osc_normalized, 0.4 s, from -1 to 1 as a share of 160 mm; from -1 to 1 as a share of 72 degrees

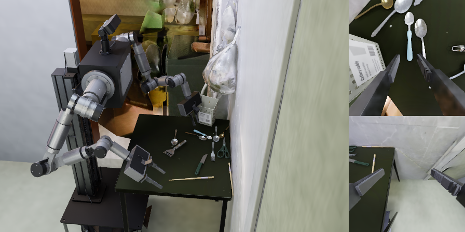R 315 -414 182, 78 -3 -62, -1 -100 4, 92. L 445 199 73, 29 -7 -96, -56 -82 -11, 33. Camera 491 -1562 1322, -8 82 -56, 99 10 0

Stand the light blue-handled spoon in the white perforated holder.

[0.000, 0.000, 0.000, 0.000, 0.000, 0.000, -1.00, 0.045, -0.024, -0.106, 0.000, 0.002, 0.001, 0.29]
